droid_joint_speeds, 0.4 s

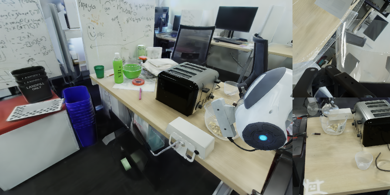R joints -10 11 31 -158 -88 100 -138, 378 -111 169, 33 -91 -25, 59 0 80, 80. Camera 263 514 468, 65 -54 -54, -63 -78 3

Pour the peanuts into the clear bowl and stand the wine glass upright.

[0.00, -0.25, -0.03, -0.17, 0.03, 0.17, 1.11, 0.56]
